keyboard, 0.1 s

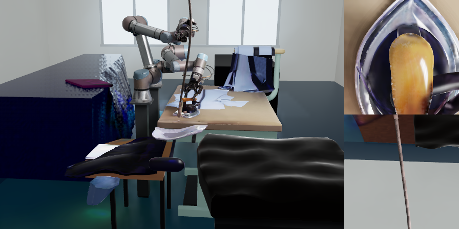R 79 190 2572, -3 28 -96, 100 1 -3, 57. L 117 591 2571, -31 84 -45, 83 0 -56, 61. Camera 701, 0 27 96, 100 0 0

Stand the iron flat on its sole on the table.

R> d1 r14 w13 q1 z4 L> d8 r16 w12
